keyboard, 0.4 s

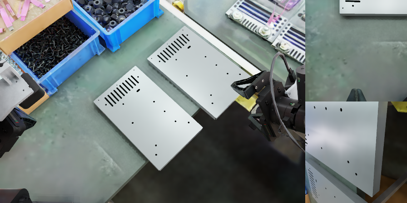R 172 622 252, -51 69 51, 47 73 -50, 98. L -258 503 172, 32 90 31, 69 0 -72, 0. Camera 697, -5 92 38, 100 6 0

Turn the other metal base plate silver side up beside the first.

esc
